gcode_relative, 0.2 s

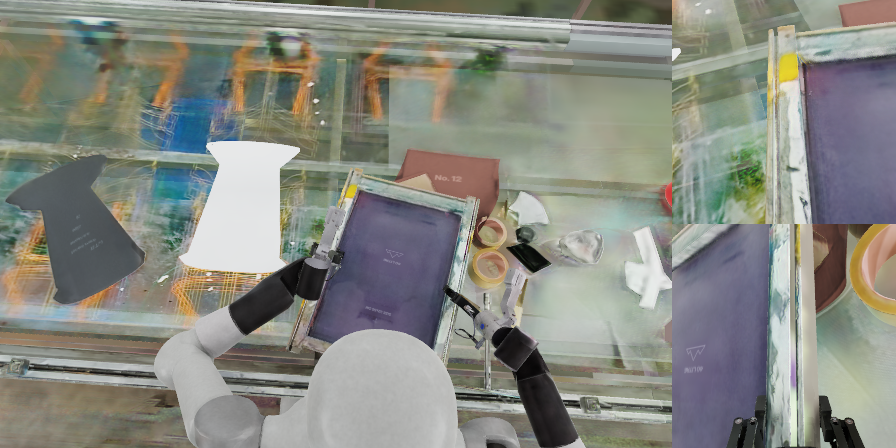R 386 -260 102, 67 30 -68, -21 -80 -57, 44. L 501 84 90, 63 -12 -77, -25 -97 -5, 41. Camera 23 53 1254, 43 1 -90, 6 -100 1

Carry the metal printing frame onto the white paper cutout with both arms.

T1 G91 G1 X5.7 Y10.1 Z-0.7 A0.1 B-0.3 C0.4 S0.0
T2 G91 G1 X4.0 Y10.4 Z-0.5 A0.0 B-0.1 C0.6 S0.0
